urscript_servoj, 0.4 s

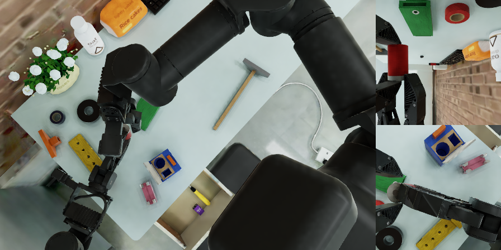R joints -92 -22 103 -101 -18 36 61, 424 52 175, -4 18 -98, 78 62 8, 44. L joints -14 47 -34 -90 118 46 -13, 410 67 152, 34 -92 -16, 4 -16 99, 61. Camera 199 22 998, 11 -12 -99, -73 -69 0
servoj([-1.6021, -0.3872, 1.7934, -1.7570, -0.3211, 0.6281, 1.0594]) # right
rq_move(151) # right
servoj([-0.2425, 0.8271, -0.5857, -1.5762, 2.0636, 0.8016, -0.2353]) # left
rq_move(111) # left

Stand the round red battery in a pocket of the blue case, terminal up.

servoj([-1.6012, -0.3849, 1.7942, -1.7577, -0.3216, 0.6333, 1.0597]) # right
rq_move(255) # right
servoj([-0.2428, 0.8277, -0.5856, -1.5737, 2.0631, 0.8007, -0.2350]) # left
rq_move(208) # left
